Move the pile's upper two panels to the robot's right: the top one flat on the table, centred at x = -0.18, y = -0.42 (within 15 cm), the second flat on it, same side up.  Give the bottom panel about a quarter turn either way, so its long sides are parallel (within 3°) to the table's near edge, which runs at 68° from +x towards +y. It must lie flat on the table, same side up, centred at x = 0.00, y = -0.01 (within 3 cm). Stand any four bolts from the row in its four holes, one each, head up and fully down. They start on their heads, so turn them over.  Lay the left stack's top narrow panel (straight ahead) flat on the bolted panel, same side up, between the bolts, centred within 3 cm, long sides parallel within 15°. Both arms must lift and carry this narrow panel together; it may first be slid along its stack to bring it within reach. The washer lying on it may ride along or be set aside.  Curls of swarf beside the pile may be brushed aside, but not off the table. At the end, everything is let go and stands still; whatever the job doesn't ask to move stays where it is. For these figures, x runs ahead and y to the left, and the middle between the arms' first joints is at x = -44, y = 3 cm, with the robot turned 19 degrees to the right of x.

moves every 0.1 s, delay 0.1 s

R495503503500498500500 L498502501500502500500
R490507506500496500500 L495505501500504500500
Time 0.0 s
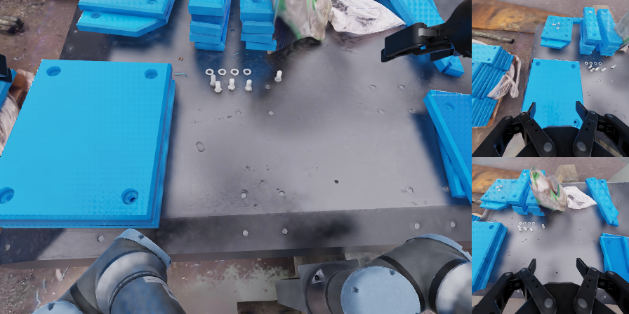C565 R579585340494588548600502509087 L409587322496589546599499511087

R475517515499489499492 L488511503499509501500
R462526524499484499492 L482517505498513501500
R446537534498477499483 L473526507497519502500
R434546541498472498483 L466533509496525502500
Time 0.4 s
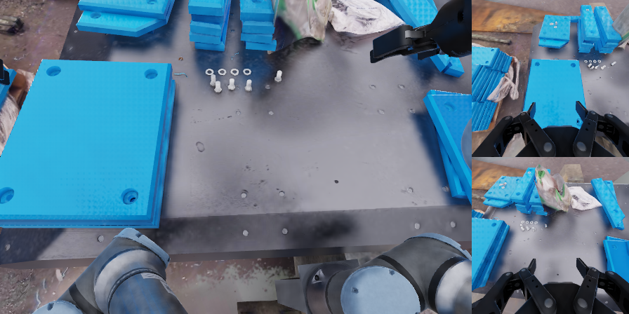C565 R574588343491588547599502516085 L406589322498589546600500504087

R425552546498468498479 L458541511496530502500
R420556549498466498482 L453546513495535502500
R417558550498464498479 L449550514495537503500
R416559551498464498482 L446551514495539503500
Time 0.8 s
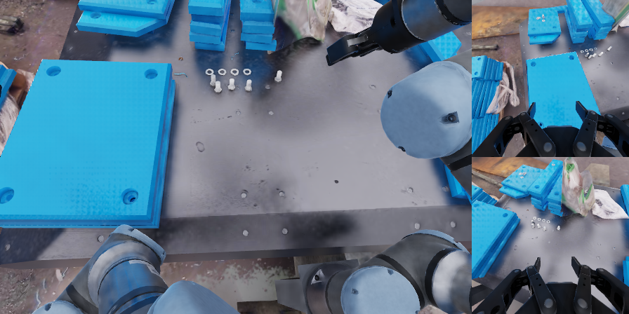C565 R557600354481589542592501540068 L397598325507591542598501481087

R416560551498464498478 L445551514495540503500
R416559551498464498482 L444552514495540503500
R415558552498464499478 L444552514495540503500
R415558552497463498481 L444552514495540503500
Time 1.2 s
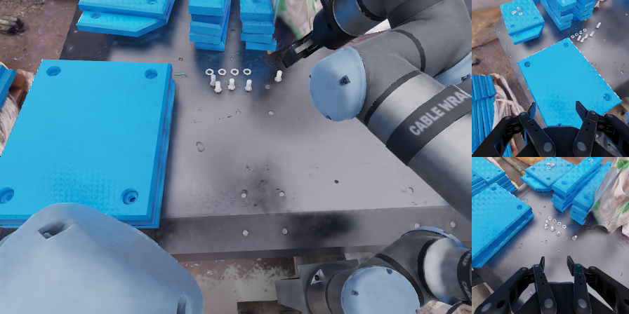C565 R537614366471590532575500566049 L384611328517593534586502450087

R415559552497463498479 L444553514495541503500
R415559552498463498482 L443553514495541504500
R415559552498464499479 L443553515495541504500
R415559552498464499482 L443553515495541504500
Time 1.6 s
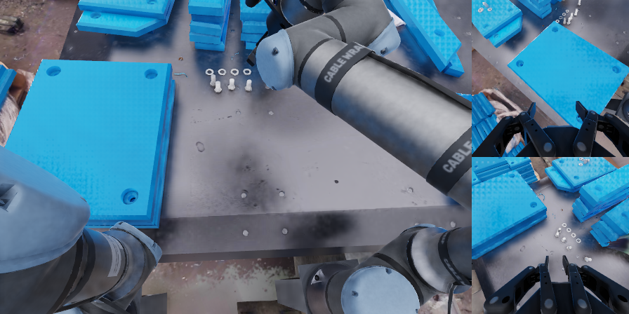C565 R516628379465591520552501585031 L370623332524594522565501424087

R415560552498464499479 L445556515495540503500
R416560551498464498482 L447559514495539503500
R417563546498467498482 L455563512496535503500
R419566542498470498485 L461567511496531503500
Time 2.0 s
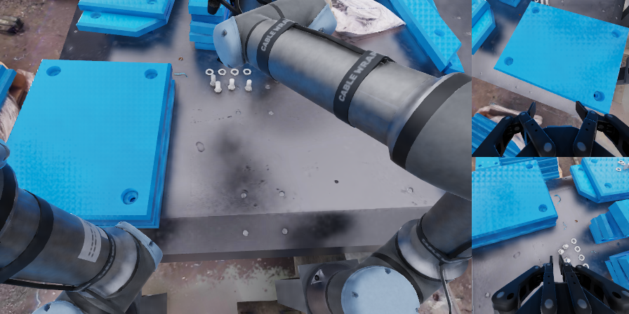C565 R496642391462592508524502597013 L357637335527596510536499407087

R426566531498476499489 L473567508497525502500
R433565522498482499492 L482566506497520502500
R444561513499489500500 L491561504498514501500
R452557506499493500500 L498556502499509501500
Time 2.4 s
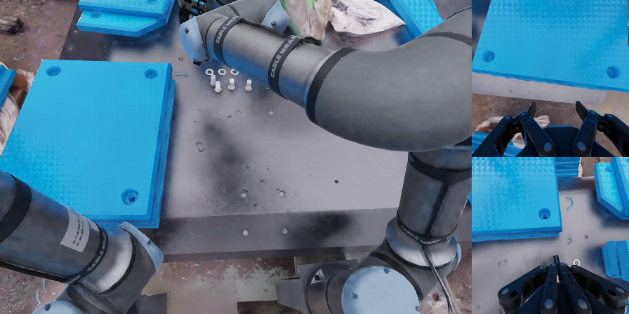C565 R478658400463593498503503600001 L350652337526596501514497401087

R458551502500497500500 L502547501499505500500
R462546500 L504540500
R468536499 L505530500
R473527500 L504523499
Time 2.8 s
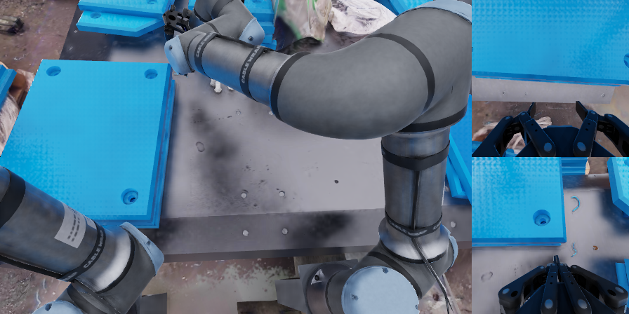C565 R468670401463593496499504600001 L349664337526597499509496400087

R482517500 L503515499
R488510500 L502509499
R493505500 L501505500
R496503500 L501503500
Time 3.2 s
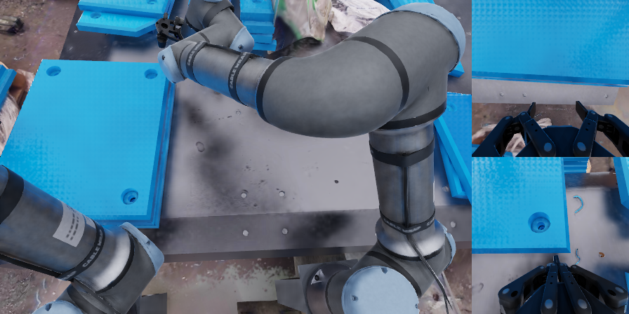C565 R463675401463593496499504600001 L350668337526597499509496400087

R497501500 L501502500
hold
hold
hold
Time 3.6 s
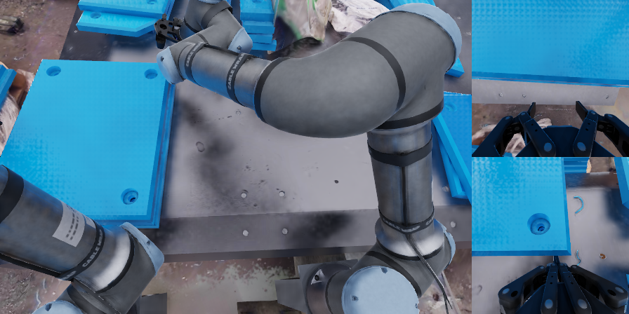C565 R462676401463593496499504600001 L350669337526597498508496400087

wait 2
R499500500
R497500500
R494500500
R492500500
R489500501500499500500
R487501502
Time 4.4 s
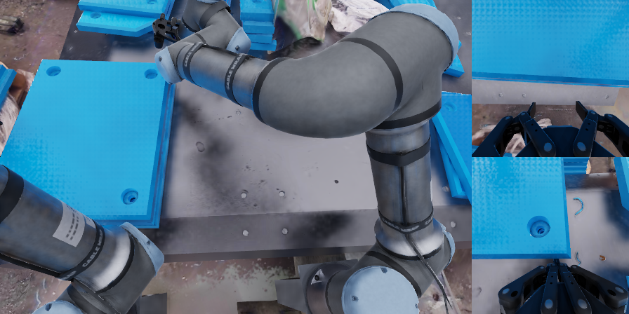C565 R461676401463593496499504600001 L351669337526597498508496400087

R485500503500498500500
R483499503500497501500
R482499502500496501500
R483499502500496501500
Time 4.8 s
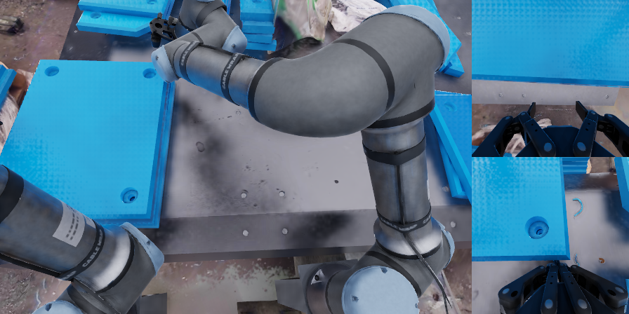C565 R459676402463593496499504600000 L351669337526596498508496400087

R483498502500496501500
R484499502500496501500
R484499501500496501500
R482499502500496501500
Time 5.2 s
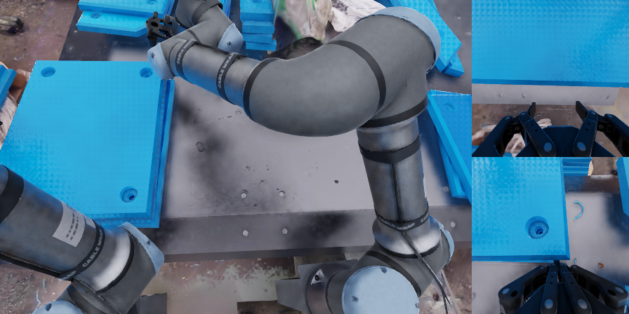C565 R457676403463593495496503600000 L350669337526597498508496400087

R479499503500496501500
R478498502500496501500
R479498501499496501500
R478498500500496501500
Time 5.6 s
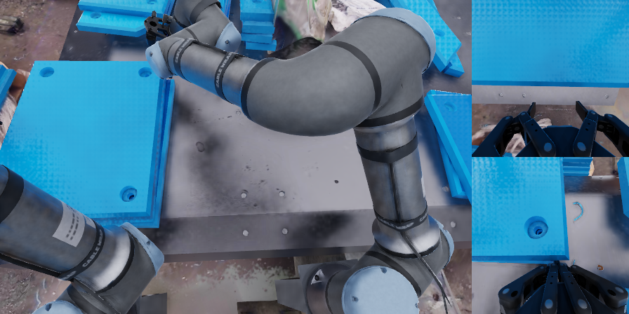C565 R455677404464593495495504600000 L350669337526597498508496400087

R484497499500496501500
R488497500500496501500
R493496499500497502500
R496496499499497502500
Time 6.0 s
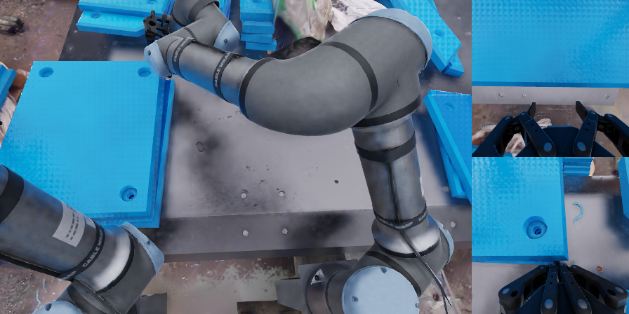C565 R455677404464593495494503600000 L350669337526597498508496400087

R499496499499498502500
R503496499
R504496499
R508486500
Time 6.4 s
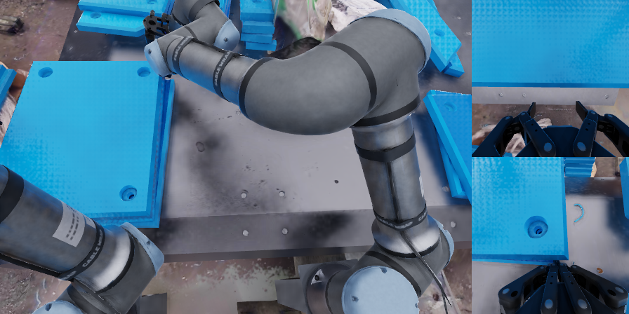C565 R455676404463593493493504600001 L350669337526597498508496400087

R512476501
R511477501
R508482501
R504488501
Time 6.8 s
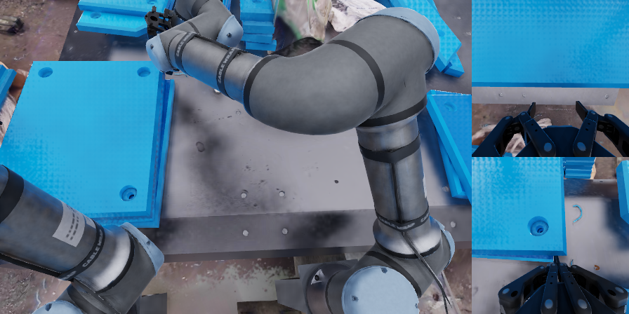C565 R456673404463593493492504600001 L350669337526597498508496400087

R501492501
R500500500
R500500500
hold
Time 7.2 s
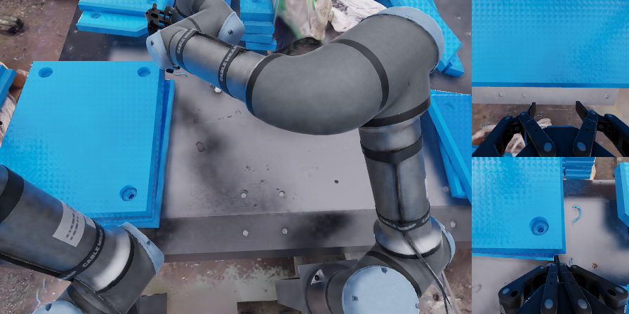C565 R457671404463593493492504600001 L350669337526597498508496400087

hold
hold
hold
hold
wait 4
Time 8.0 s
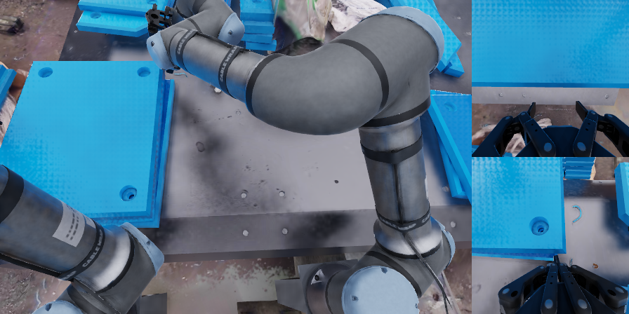C565 R457672404463593493492504600001 L350669337526597498508496400087

R501491501
R501484501 L501500501
R501465502 L502500501
R500447504 L503500502
R486445508500500499500 L504500502500501500500
R471449511 L506500503
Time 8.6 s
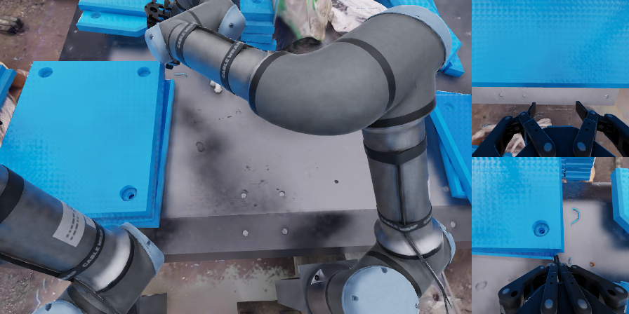C565 R457665405463593493492505600000 L351669337526597498508496400087

R445465517500501497500 L506500503500502500500
R422481521501502496500 L507500503
R413502522500502496500 L506500503
R409515522501502496500 L506500503
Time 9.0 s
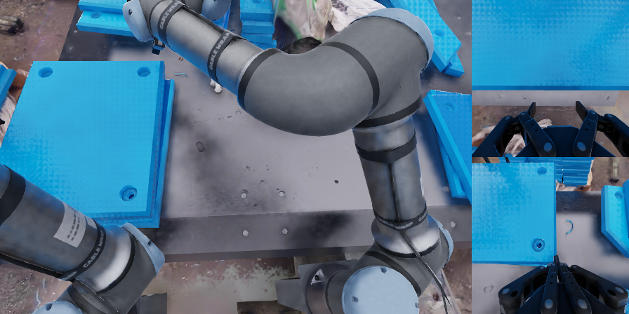C565 R446655409464593493493504600000 L352669338526596498507496400087

R427530517500501497500 L505500502
R445541511 L504500502500501500500
R466541506 L503500501
R481537502 L503500501
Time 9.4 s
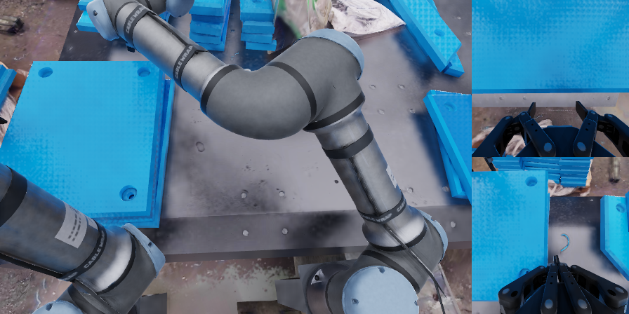C565 R428661413467594494494504600000 L353669339526596498507496400087

R490526501 L502500501
R495517500 L502500501
R497510500
R498506500
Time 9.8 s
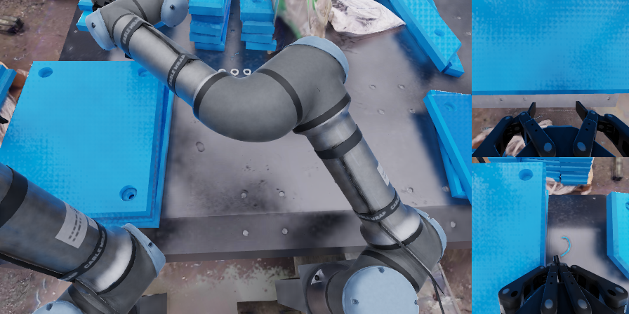C565 R424667414467594494494504600000 L354669339526596498506496400087

R499505499
R499504499
R499503499
R499502499
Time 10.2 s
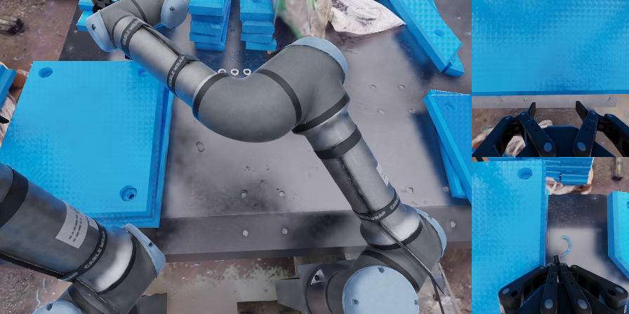C565 R424668414467594494494504600000 L354669339526596498506496400087

hold
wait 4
R497499499 L502500503
R493499497 L504500507
R496499494500500498500 L508500504
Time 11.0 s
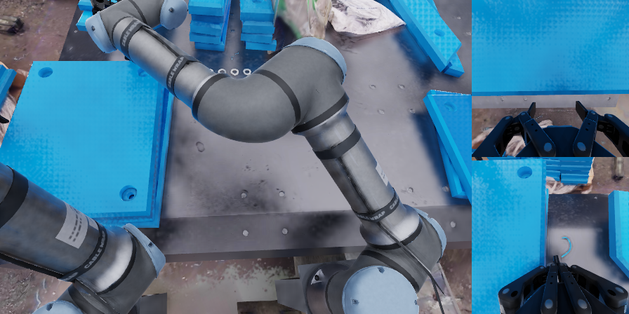C565 R424669413467594494494504600000 L354669339526596498506496400087

R501499492501500497500 L511500501
R505499491501500495500 L513500497
R508499490501500495500 L515500494
R511496490501500495500 L518499492
